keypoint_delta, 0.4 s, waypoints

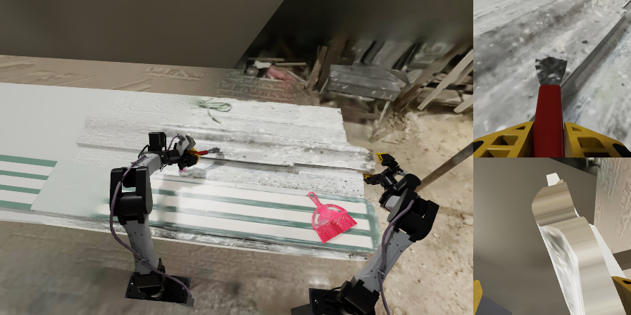R 615 912 601, -29 7 96, -19 97 -13, 90. L -158 868 601, 80 45 41, 49 -9 -87, 20. Camera 951, 1 83 56, 100 -1 0

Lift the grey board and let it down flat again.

R495525495492512500506504497 L533522573514482462545475433
